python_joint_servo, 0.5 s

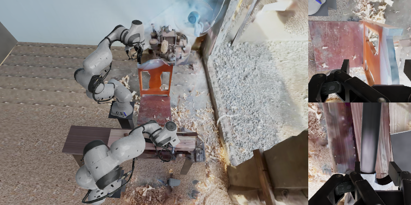R joints 4 4 33 -132 -3 136 44, 411 -18 169, 0 1 -100, 12 99 1, 51. L joints 50 -46 6 -136 6 91 53, 149 598 438, -2 3 -100, 1 100 3, 88. Camera 333 -379 1391, -3 51 -86, 100 7 0
right.servo_j([0.061, 0.070, 0.584, -2.312, -0.045, 2.375, 0.774])
right.gripper.move(0.051)
left.servo_j([0.876, -0.806, 0.105, -2.371, 0.106, 1.583, 0.933])
left.gripper.move(0.088)

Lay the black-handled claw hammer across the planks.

right.servo_j([0.068, 0.084, 0.584, -2.291, -0.064, 2.358, 0.805])
left.servo_j([0.876, -0.805, 0.105, -2.366, 0.106, 1.581, 0.933])
left.gripper.move(0.089)
